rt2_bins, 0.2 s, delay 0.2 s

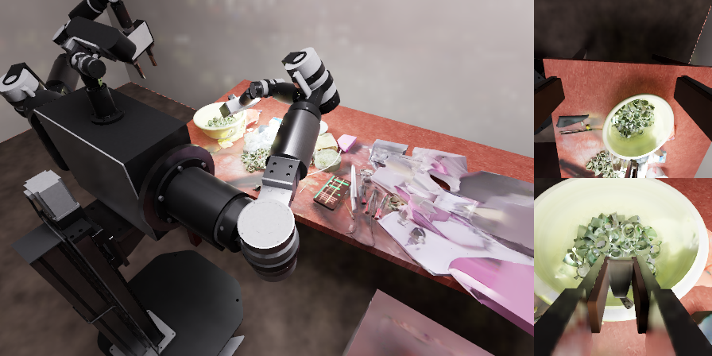R 559 150 151, 27 67 -69, 94 -33 5, 14. L 426 455 314, 21 3 -98, 96 19 21, 74. Camera -273 -624 872, 58 41 -70, 58 -82 0

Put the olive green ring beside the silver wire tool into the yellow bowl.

0 127 141 123 128 129 126 255 128 128 128 128 128 128 2
